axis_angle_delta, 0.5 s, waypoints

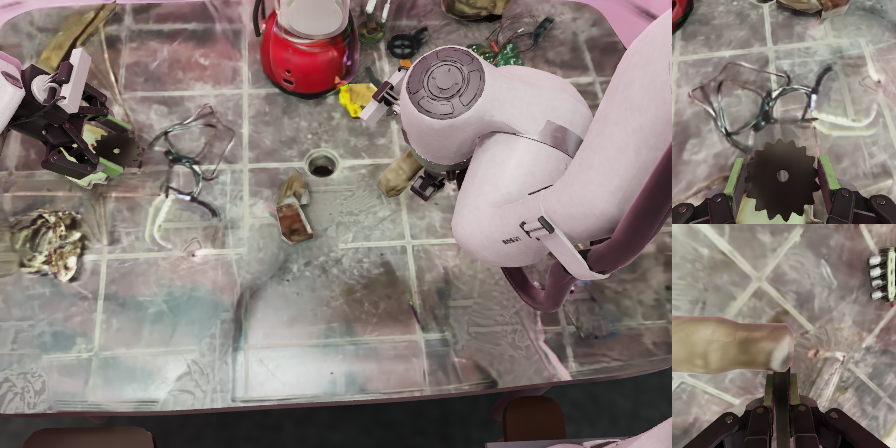R 432 -210 86, 27 -23 -93, 68 -64 36, 14. L 492 261 59, -3 -65 -76, -100 6 -1, 66. Camera -7 -4 854, 42 -5 -90, -4 -100 4

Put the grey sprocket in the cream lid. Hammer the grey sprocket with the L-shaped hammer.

right position: 2.8 -1.6 -4.1; rotation: 0.62 0.71 -0.35 15.1; gripper: 0.0
left position: 1.5 4.4 -1.5; rotation: 0.20 0.10 0.97 6.7; gripper: 2.6
